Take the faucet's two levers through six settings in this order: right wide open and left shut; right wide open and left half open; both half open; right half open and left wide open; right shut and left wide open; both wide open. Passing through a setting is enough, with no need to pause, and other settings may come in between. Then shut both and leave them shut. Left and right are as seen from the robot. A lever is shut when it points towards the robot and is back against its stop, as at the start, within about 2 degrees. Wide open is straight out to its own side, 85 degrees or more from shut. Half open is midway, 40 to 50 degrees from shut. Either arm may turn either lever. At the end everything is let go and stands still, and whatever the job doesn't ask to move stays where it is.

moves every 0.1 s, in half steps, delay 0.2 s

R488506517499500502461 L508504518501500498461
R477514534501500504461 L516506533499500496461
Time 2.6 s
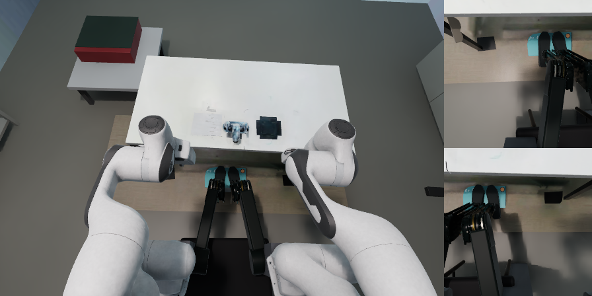C566 R586708324500600501600500496077e581623208 L459710325498600499600502495078e456622211

R460524558500500506477 L527512556501500492477
R445534576499502510500 L536520572498500489500
R439540587498502512510 L543526581496500488511
R437544592496504511500 L545530588496502488500
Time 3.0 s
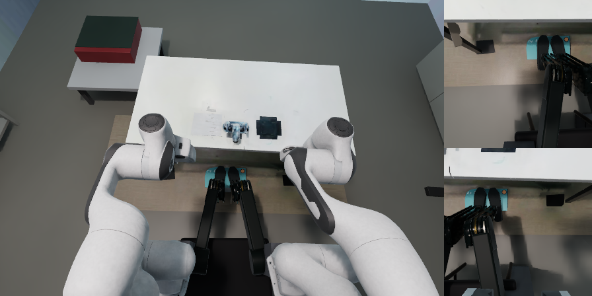C566 R583709328498600503600502497040e581621213 L461710329500600501600500495039e456621215

R437548592496504511500 L544532590496502488500
R439548593496504511500 L544532590496502488500
R438550590496504511500 L544534590496502488500
R440550591498504512500 L542534591496502486500
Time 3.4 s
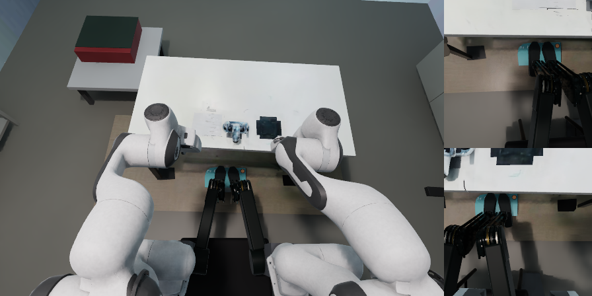C566 R575714340493600503600507496037e582617227 L466713340504600500600496495039e456617228

R441552589499504510500 L542534589496502486500
R441554589499504510500 L540534591496502486500
R441556589498504512500 L540536591496502486500
R439558587498504512500 L540536591496502486500
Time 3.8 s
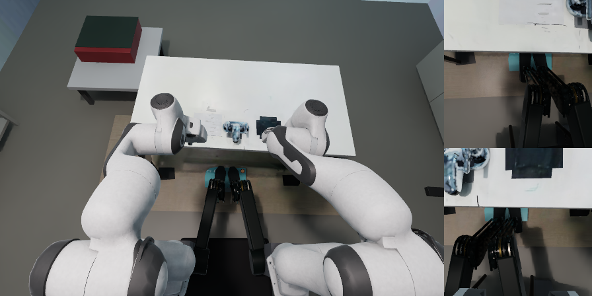C566 R569719349489599502599511496037e581616241 L471715349509600500599491495039e457616240

R441562587498504512500 L540538591498504487500
R442564585499504510500 L540540591498504487500
R444566584499502510500 L539542588498504487500
R445568582500502513500 L539544588498502487500
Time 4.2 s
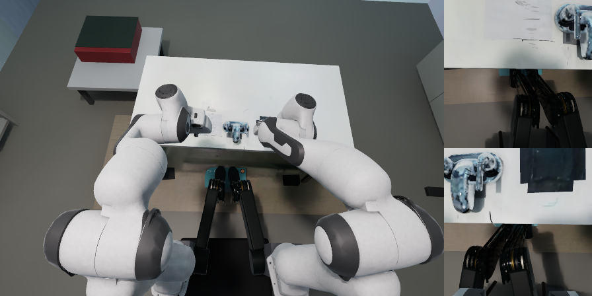C566 R560727361484599502598516494037e579618257 L477719361515599499599485495039e458617254

R445570582500502513500 L539546588500502487500
R448572581500500513500 L539546588500502487500
R450576580500500511500 L539548586500502487500
R450578580502500511500 L539550586500504487500
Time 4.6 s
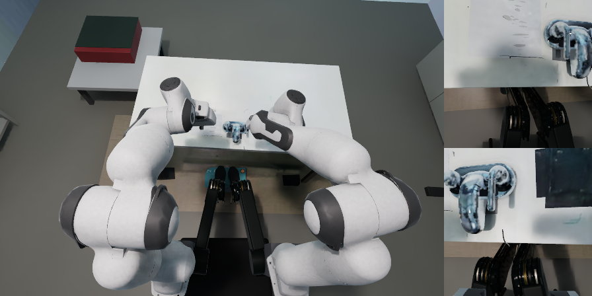C566 R553735371479598502597521492037e577622271 L482724372521598499598479495039e460620266

R452578574502500511500 L538550584500504489500
R463560557501498509500 L531540566499504491500
R467554550501498509500 L530538558501502492500
R471548545501498509500 L527534550501502492500
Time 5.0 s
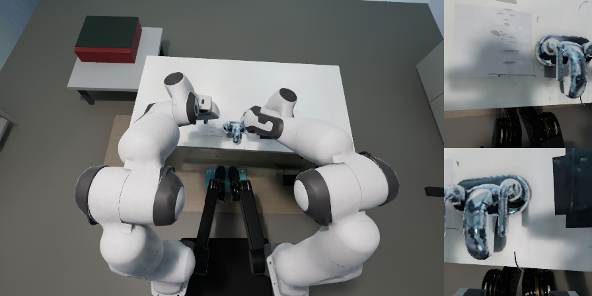C566 R548744379476597502597524491037e575627282 L485728380524597498597476495039e461623276

R474542542504500508500 L524530545501502492500
R476540536504500508500 L521528542501502492500
R480536531502500507500 L519526536503502492500
R482532526502498505500 L518524532502502494500
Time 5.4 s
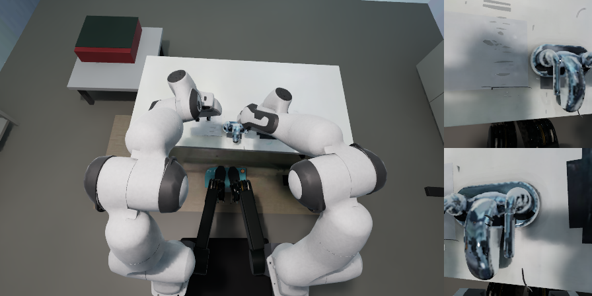C566 R545750385473596501596527491037e574632289 L488732386527596498596473495039e462627283

R486528522502498505500 L515522529502502494500
R486526521502498505500 L516522527502502494500
R486526521502500505500 L514520526502502494500
R486526521502500505500 L514522526502502494500
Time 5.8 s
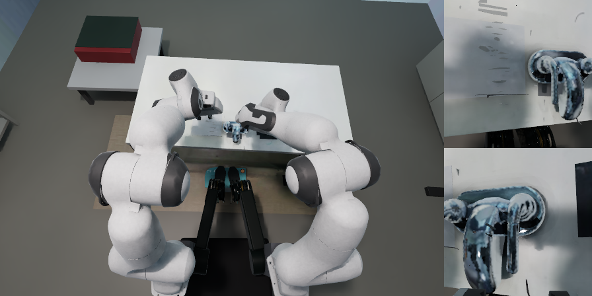C566 R543753387472596501596528491037e574635292 L490734389528596498596472495039e463628286

R490524517502500505500 L513518522502502494500
R491518514 L510516519
R494514511 L509514516
R495510509 L508512513
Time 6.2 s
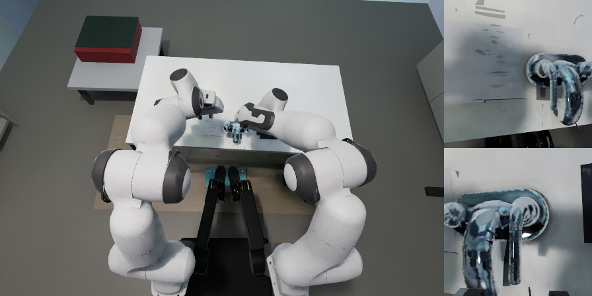C566 R542755388471596501595529491037e573636294 L490735391529596498596471495039e463630288

R495510509 L507510511
R495510509 L507510511
R495510507 L507510511
R495510507 L507510511
R495510507 L507510511
R495510507 L507510511
R495510507 L505510510
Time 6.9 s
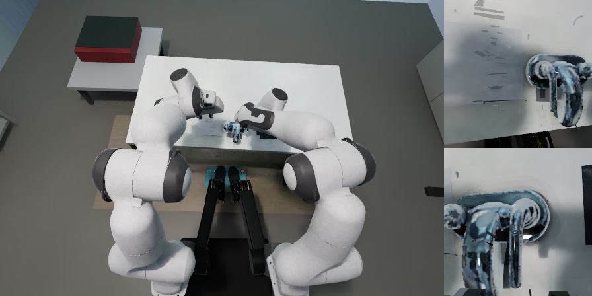C566 R542755389471596501595529491037e573637295 L491735391530595498595470495039e463630288

R495510507 L502508507
R498508506 L501504504
R499504504
hold
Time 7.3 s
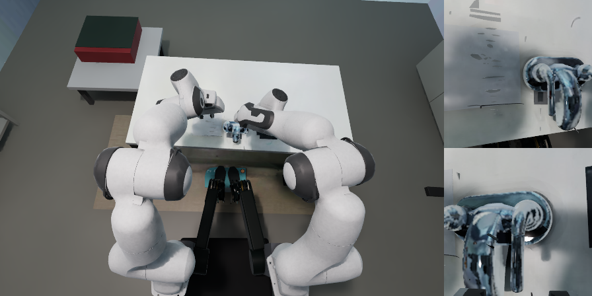C566 R542756389470595502595530491037e573637295 L492737392531595498595469494039e463631289

hold
hold
hold
hold
hold
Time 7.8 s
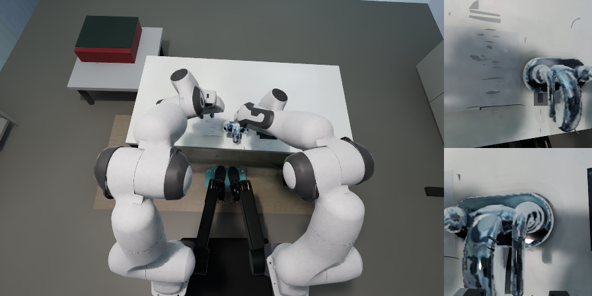C566 R541756390469595502595531491037e573638296 L492737393531595498595469494039e463631290

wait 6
R499506502
R500510506
R496522511
R493530514
R487540512
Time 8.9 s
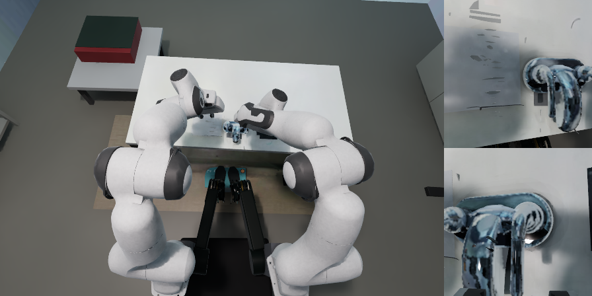C566 R541757390469595502595531491037e573639297 L492737393531595498595469494039e463631290

R485544512
R484544509
R484542509
R487532508
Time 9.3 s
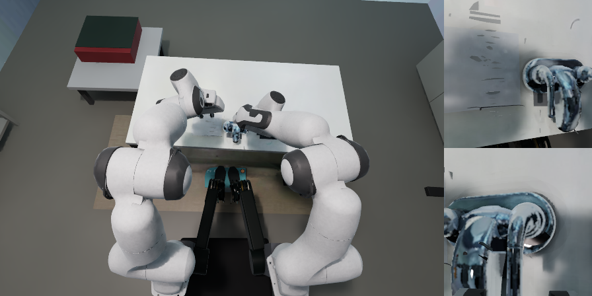C566 R540763391469595502595531491037e573642299 L492737393531595498595469494039e463631290

R488526509
R491516507
R494510506
R494504506502500501487
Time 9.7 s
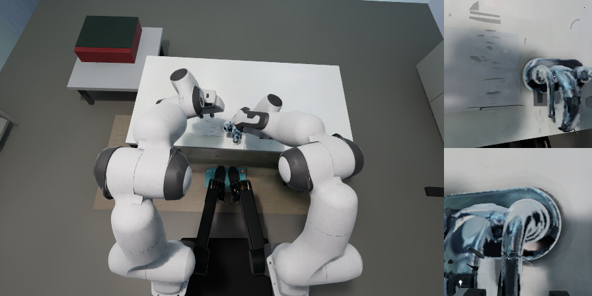C566 R539768391469595502595531491037e572644302 L492737393531595498595469494039e463631290

R494502504502500501487
R494500504502500501491
R497502503
R499502504501500498493
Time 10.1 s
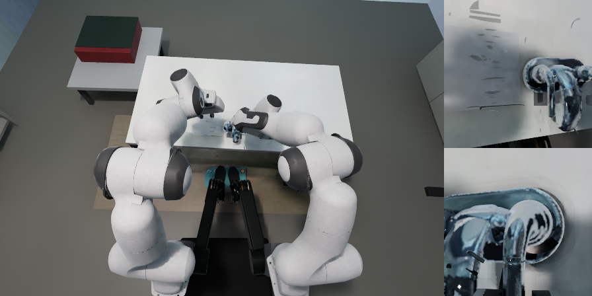C566 R538768391469595502595531491019e572645302 L492737393531595498595469494039e463631290

hold
R499502502501500498494
hold
R506502502501486498486 L506506500
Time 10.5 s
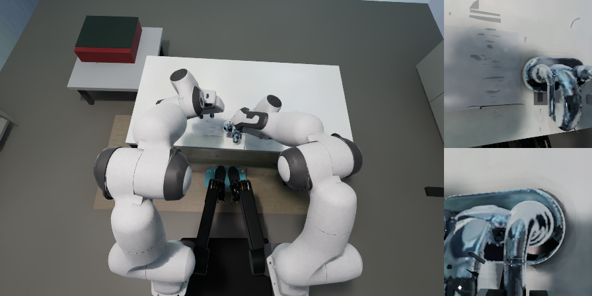C566 R538768391469595503595531491014e572645302 L492737392531595498595469494039e463631289

R515502501501474498488 L513512500
R525502502499460497488 L527524501
R531502503496450499488 L539536503
R534502506496444499490 L552550508
